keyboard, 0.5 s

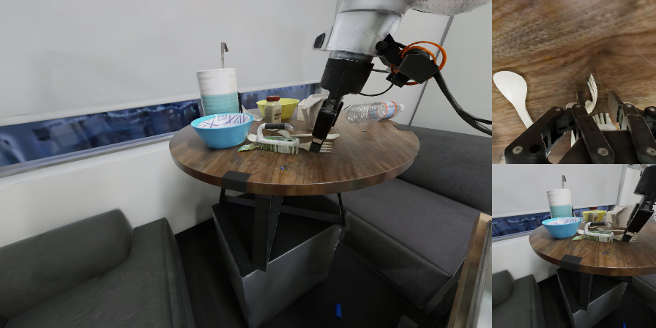R 151 147 347, -18 98 11, -52 0 -85, 35. Camera 168, -3 47 88, 100 7 0

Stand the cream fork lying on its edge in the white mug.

> f1 x35
